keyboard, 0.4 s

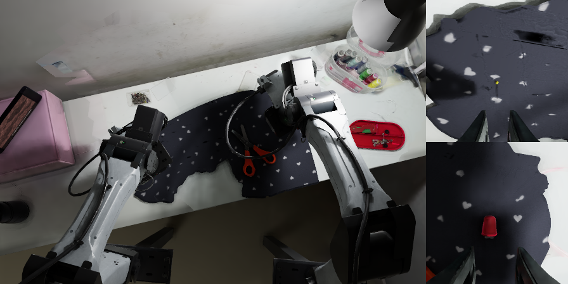R 162 846 197, -10 98 18, 84 -1 54, 33. L -147 857 75, 0 100 0, 83 0 56, 18. Camera 910, 0 99 15, 100 0 0

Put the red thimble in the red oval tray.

R> x1 L> w1 x1
